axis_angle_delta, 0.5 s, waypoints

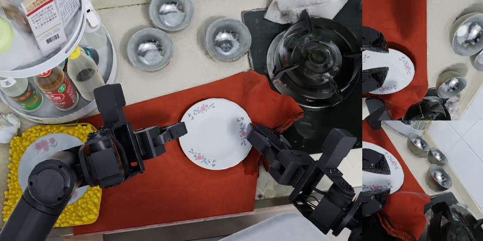R 388 -136 73, 79 31 -53, -5 -83 -56, 25. L 410 40 80, 38 -54 -75, -6 -82 57, 25. Camera 158 64 1044, 27 -4 -96, -13 -99 0

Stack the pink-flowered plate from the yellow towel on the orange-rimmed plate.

right position: 0.6 17.2 2.0; rotation: -0.07 0.18 0.98 18.9; gripper: 2.6
left position: -4.4 15.8 1.6; rotation: 0.03 0.03 1.00 16.6; gripper: 2.6
